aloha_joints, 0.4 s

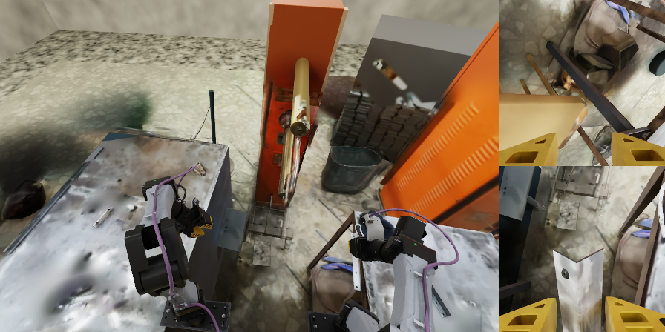R joints -29 60 45 -56 -25 -31, 220 -274 126, 47 21 -86, 15 -98 -16, 26. L joints 23 91 65 -79 32 0, 234 236 117, 1 -57 -82, 46 -73 51, 27. Camera -94 67 852, 65 4 -76, 9 -100 2
[0.406, 1.596, 1.143, -1.378, 0.558, 0.005, 0.29, -0.514, 1.039, 0.788, -0.977, -0.429, -0.548, 0.28]

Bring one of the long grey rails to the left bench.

[0.373, 1.500, 1.017, -1.406, 0.736, -0.123, 0.29, -0.281, 0.743, 0.626, -0.811, -0.559, -0.567, 0.00]
